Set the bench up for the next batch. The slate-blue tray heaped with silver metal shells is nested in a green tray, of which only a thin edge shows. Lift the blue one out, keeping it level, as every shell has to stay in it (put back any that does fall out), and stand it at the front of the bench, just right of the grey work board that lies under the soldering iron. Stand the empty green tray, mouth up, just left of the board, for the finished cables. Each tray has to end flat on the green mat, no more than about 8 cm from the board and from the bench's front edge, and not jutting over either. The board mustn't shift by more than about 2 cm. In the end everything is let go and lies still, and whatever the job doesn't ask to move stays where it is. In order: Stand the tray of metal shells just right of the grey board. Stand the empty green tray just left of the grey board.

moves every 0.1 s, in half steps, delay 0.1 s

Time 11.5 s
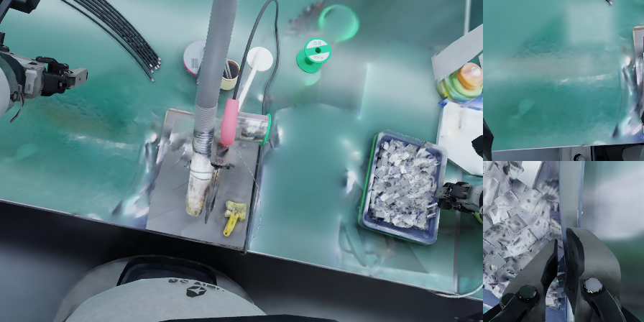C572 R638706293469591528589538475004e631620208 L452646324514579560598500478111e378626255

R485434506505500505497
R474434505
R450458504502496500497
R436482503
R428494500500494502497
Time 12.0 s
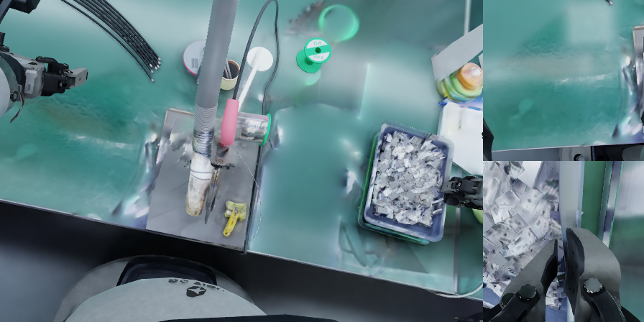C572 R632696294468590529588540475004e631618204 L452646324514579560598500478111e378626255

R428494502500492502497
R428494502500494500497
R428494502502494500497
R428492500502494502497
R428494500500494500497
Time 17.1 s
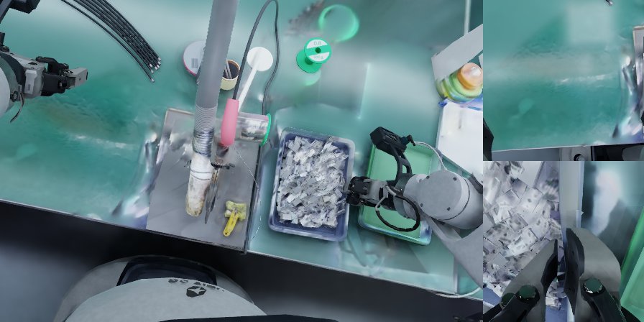C572 R586709295464590526590541485004e629616212 L452646324514579560598500478111e378626255

hold
R502502500500500500515
R502502500500500500515
R500502500500500500511
hold
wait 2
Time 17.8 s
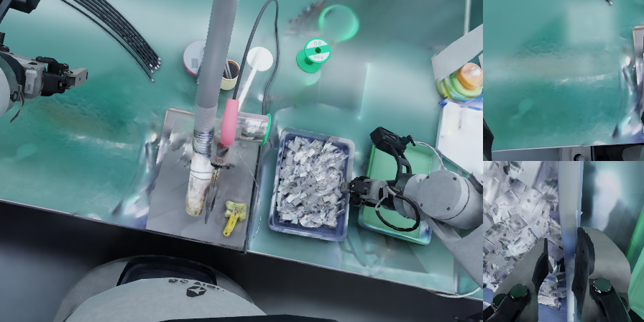C572 R587709295464590526590541485017e630616211 L452646324514579560598500478111e378626255

hold
R505488495
R511476493
R523458489
R533446486
R547456492
R560470497502504498500
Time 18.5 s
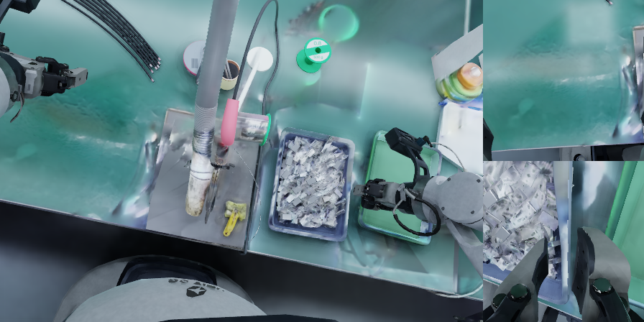C572 R593700292464590525590541485017e630616205 L452646324514579560598500478111e378626255

R568484500500506498500
R569492502500506498500
R571498502500506496500
R568498500500506496500
R568498500500506498500
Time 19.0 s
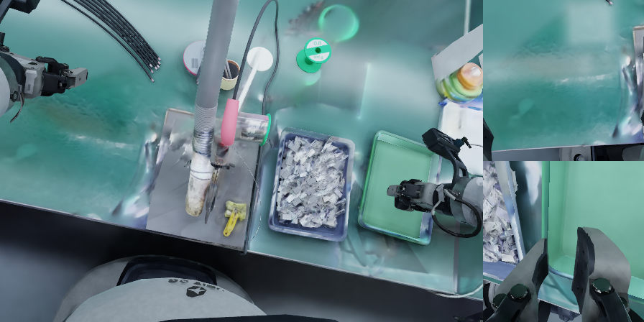C572 R610698292467591526591538481017e630616201 L452646324514579560598500478111e378626255

R568498500500506498500
R570498500498506496500
R570498500498506496500
R570498500498506496500
R568498500
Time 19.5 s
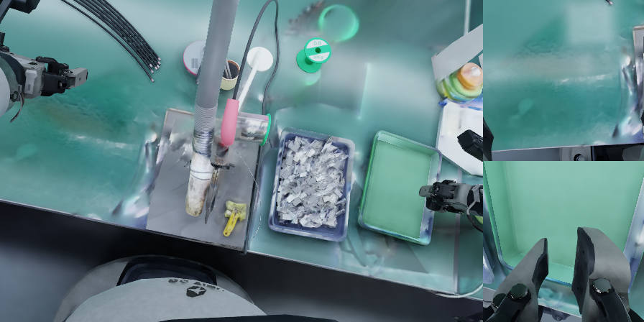C572 R627698292471592526591536477017e630617202 L452646324514579560598500478111e378626255

R542500499
R536506500500504498500
R536508500
R538510498
R524508497498502498500
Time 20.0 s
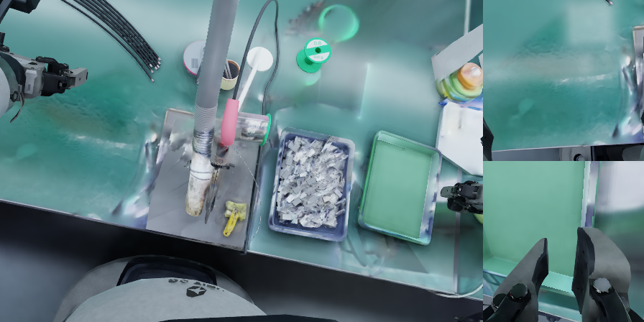C572 R638699292472592527591535476017e631618204 L452646324514579560598500478111e378626255

R512512499
R508516499
R506518499
R504516500
R504514500
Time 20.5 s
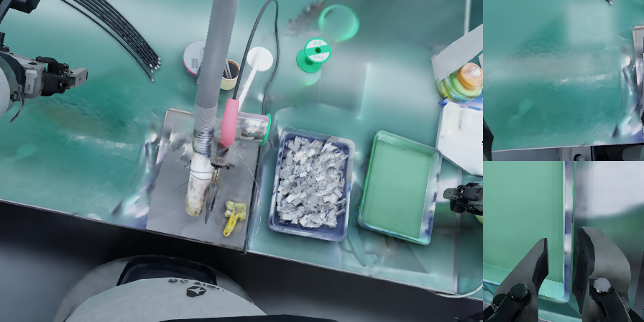C572 R640702292473593526591534475017e631618206 L452646324514579560598500478111e378626255

R504512500
R504512500
R504512500
R504508500
R502504500
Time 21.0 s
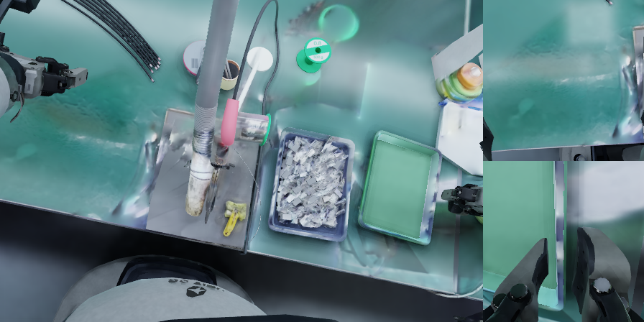C572 R641705292473593526591534475017e631619207 L452646324514579560598500478111e378626255

hold
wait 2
R496510500
R492518503
R490522501
R494512499
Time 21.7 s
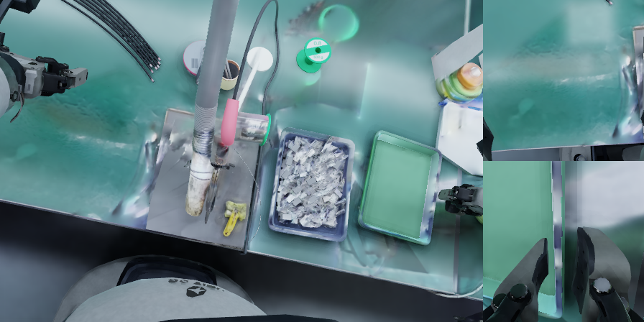C572 R640708292473592527591534475017e631620207 L452646324514579560598500478111e378626255

R496510500
R496510502
R496512500
R496510502
R496510502
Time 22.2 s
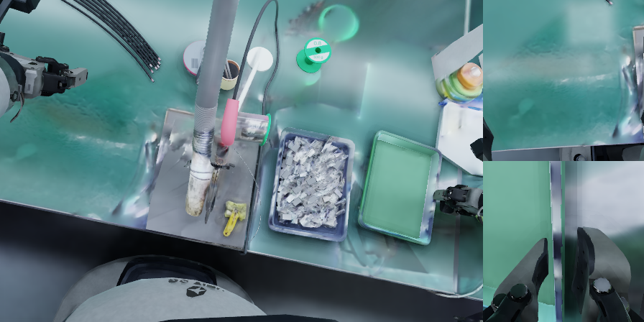C572 R639710292473592527591534474017e631620208 L452646324514579560598500478111e378626255

R496508502
R498504502500502500482
R500500500500502500482
R500500500500500500493
hold
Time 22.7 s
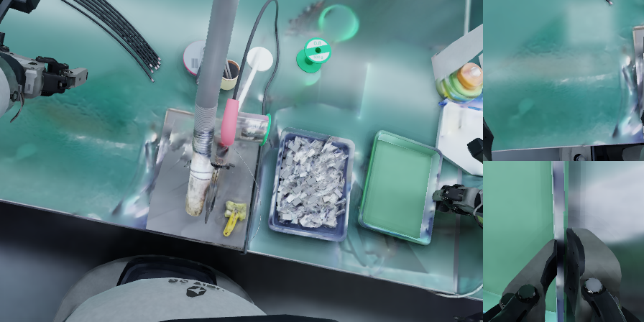C572 R639711293473592527590534474004e631620209 L452646324514579560598500478111e378625255

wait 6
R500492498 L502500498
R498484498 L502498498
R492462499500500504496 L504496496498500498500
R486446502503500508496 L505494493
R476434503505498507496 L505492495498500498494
